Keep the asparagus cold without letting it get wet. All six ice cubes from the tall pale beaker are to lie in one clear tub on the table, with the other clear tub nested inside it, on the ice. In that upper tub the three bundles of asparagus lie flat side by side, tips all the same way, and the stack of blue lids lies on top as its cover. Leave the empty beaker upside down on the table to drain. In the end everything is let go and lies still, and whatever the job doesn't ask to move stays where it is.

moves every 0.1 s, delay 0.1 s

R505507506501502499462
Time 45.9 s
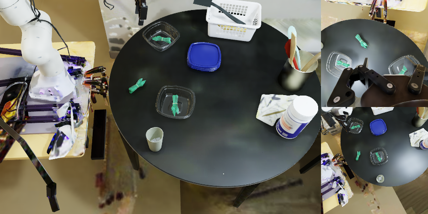C559 R479737504482597482481515597088e384639474

R511514512501504498462
R523531526502508495466
R532545538503512493475
R538557547504515493485
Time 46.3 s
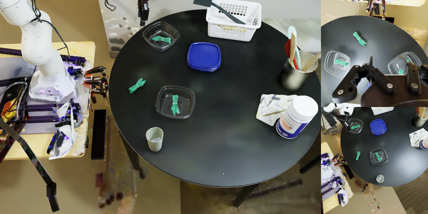C559 R484743509486598484486514598056e389640475

R541562550505516493494
R544564550505516494500
R546563549505516494500
R547564547504516493500
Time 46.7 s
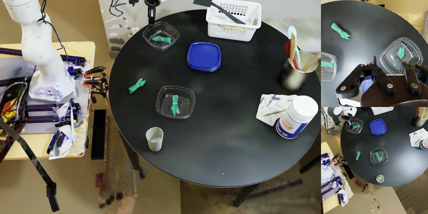C559 R494762523491599492502508600050e404644479

R547565546504516493500
R545563544504515494500
R543560542504514495500
R536547532502511496500
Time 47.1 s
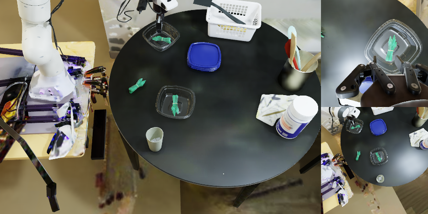C559 R505781536497600499517502599050e420652483

R530535523501508496500
R522518514500505497500
R517506507499503497500
R513499503499502498500
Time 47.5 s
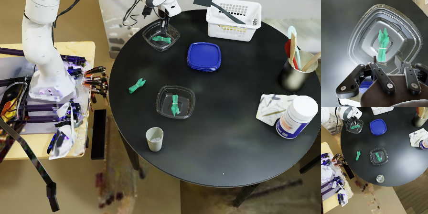C559 R510791541498600501522500597050e428659486

R510497501499502498500
R508498500
R506499500
R505499500
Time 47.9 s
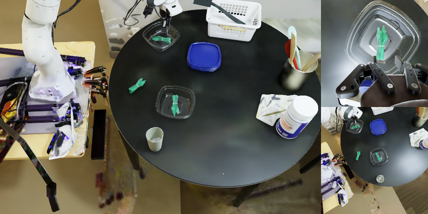C559 R511790541499600501523499597050e429659487

R503500500
hold
hold
hold
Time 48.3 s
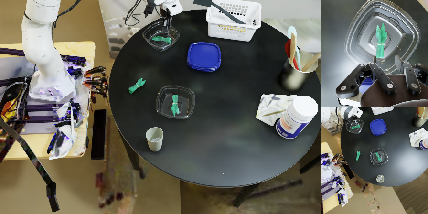C559 R512790542500600500524500597050e429660487

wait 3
R496508499
R492516499499502500500
R488529498
R485540499500503500500
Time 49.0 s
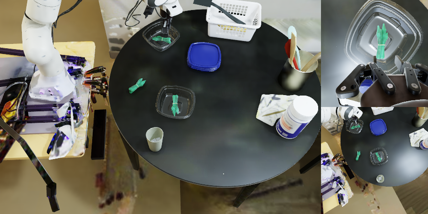C559 R511793541499600499525501597050e430661488

R487542499
R490540499
R495530498
R498520499
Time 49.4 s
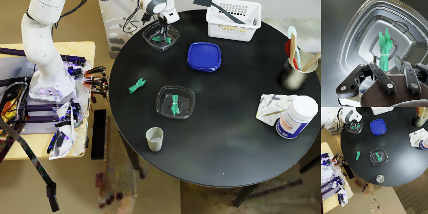C559 R508805541498600499527502596050e434665490

R499510499
R500503500
hold
hold
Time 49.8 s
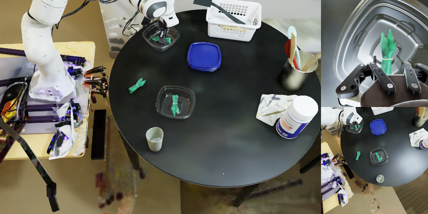C559 R508808541498600499527502596050e435667490

hold
hold
R499499500501501499460
R498499499500501499460
R497500499500500499460
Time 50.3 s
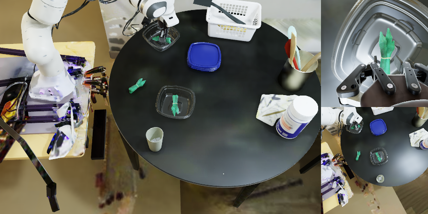C559 R509808541500600500527501596037e435667490

R497500499500500500463
R496499498500500500473
R497499498500500500477
R496492498500502500477
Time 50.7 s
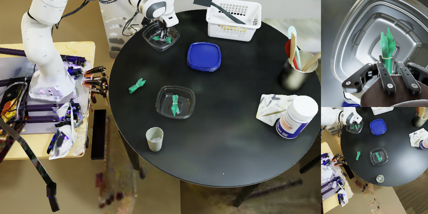C559 R509808541500600500527500596023e435666490

R496484498500503501477
R497479497500515500490
R497476496500527501490
R494480495500537501490
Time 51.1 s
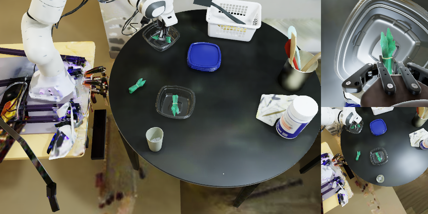C559 R509805541502600500538500592023e433665490

R491485495500542502490
R490499496500535502490
R491510498500526503490
R494514500501516503490
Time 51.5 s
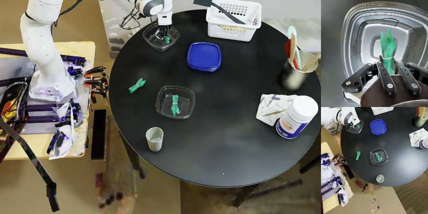C559 R507804539502600498568500573023e431663491

R497513502501509502490
R501510504502505501490
R502507505502503501490
R502504505502502501490
